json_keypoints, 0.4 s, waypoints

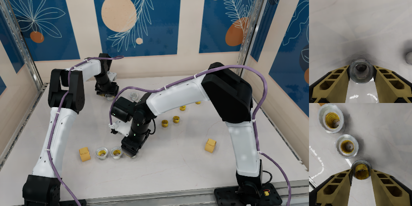R 207 57 41, 14 23 -96, 86 -51 1, 37. L 567 171 24, 35 -8 -93, -23 -97 0, 47. Camera -297 19 676, 77 -7 -64, -9 -100 0
{"right": {"points": [189.7, 29.2, 156.9, 181.9, 71.3, 41.2, 231.2, 42.3, 41.4]}, "left": {"points": [525.7, 180.6, 136.0, 559.4, 138.3, 23.7, 575.1, 203.7, 24.0]}}

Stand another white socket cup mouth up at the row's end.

{"right": {"points": [198.7, 17.1, 199.9, 195.9, 63.4, 85.8, 243.2, 33.8, 86.2]}, "left": {"points": [515.9, 181.4, 183.1, 554.2, 137.9, 73.4, 571.6, 198.9, 73.6]}}
